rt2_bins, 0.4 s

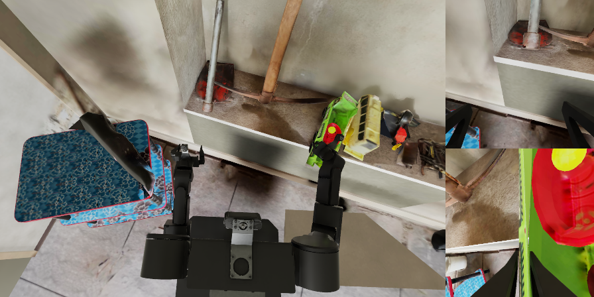R 498 -394 118, 70 12 -70, -35 -81 -48, 13. L 449 210 160, 93 -5 -36, -4 -100 4, 99. Camera 46 52 1170, 37 1 -93, 3 -100 1

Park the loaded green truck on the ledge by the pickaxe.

0 98 151 134 117 129 153 255 128 128 128 128 128 128 2
